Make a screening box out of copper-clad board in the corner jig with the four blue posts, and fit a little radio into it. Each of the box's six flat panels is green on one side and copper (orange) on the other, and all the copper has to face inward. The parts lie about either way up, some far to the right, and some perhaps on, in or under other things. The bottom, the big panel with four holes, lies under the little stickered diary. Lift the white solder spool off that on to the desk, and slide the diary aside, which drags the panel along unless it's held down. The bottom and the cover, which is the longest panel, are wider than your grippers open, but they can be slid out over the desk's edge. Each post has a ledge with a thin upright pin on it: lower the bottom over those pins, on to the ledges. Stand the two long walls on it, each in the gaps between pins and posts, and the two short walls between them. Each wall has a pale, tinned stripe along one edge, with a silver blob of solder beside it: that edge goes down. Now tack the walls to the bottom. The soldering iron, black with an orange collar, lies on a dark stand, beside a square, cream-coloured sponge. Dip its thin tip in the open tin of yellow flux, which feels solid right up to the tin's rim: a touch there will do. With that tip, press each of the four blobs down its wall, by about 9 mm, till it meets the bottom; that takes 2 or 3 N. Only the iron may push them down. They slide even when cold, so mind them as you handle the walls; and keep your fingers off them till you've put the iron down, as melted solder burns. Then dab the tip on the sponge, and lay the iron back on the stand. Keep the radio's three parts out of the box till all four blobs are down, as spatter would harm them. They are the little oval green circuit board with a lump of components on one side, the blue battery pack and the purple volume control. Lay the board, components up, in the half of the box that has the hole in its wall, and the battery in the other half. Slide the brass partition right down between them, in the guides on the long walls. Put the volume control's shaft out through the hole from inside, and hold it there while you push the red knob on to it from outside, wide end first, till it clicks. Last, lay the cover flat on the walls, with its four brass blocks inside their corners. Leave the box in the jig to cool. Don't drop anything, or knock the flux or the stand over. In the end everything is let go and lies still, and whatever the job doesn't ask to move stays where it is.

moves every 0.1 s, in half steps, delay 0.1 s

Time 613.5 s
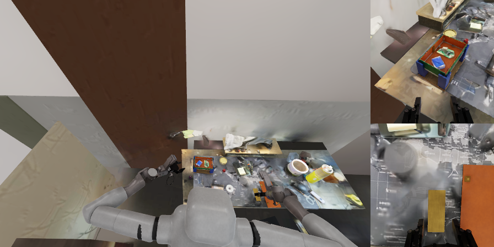C549 R636787325500597524600500502048e647677244 L496758369575550543550500413050e392698285

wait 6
R497514499
R499528498
R500538494
R502536493
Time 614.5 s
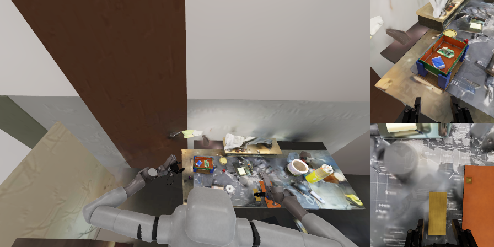C549 R635791325499597525600500502048e647678245 L496758369575550543550500413050e392698285

R500528494
R500520496
R501514497
R501514497
